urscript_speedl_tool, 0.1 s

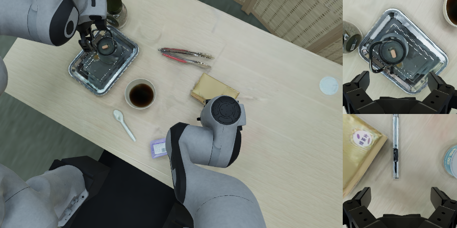R 132 904 79, 2 100 0, 10 0 -100, 85. L -258 794 357, -1 100 0, 5 0 -100, 85. Camera 1001, 0 99 12, 100 0 0

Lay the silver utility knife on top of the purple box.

speedl(in_tool([0.028, -0.011, 0.002, 0.00, 0.00, 0.00]), a=5) # right
rq_move(1) # right
speedl(in_tool([0.000, 0.000, 0.000, 0.00, 0.00, 0.00]), a=5) # left
rq_move(1) # left
